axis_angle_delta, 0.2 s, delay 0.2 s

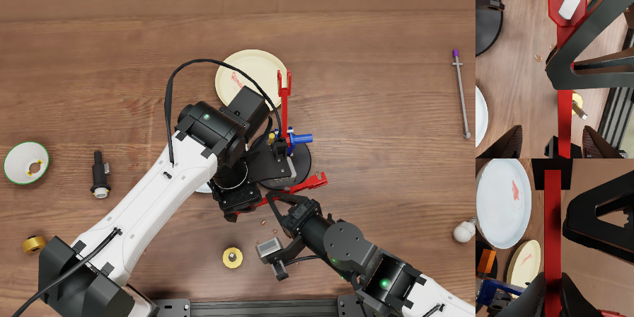R 207 -18 187, 70 65 -31, 19 25 95, 10. L 206 31 194, -19 -25 -95, -95 -20 24, 42. Camera 36 40 917, 32 1 -95, -2 -100 -1

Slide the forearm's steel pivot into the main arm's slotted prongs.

right gripper: 0.0
left position: -1.3 0.0 -1.9; rotation: 0.31 0.40 0.86 1.7; gripper: 4.2
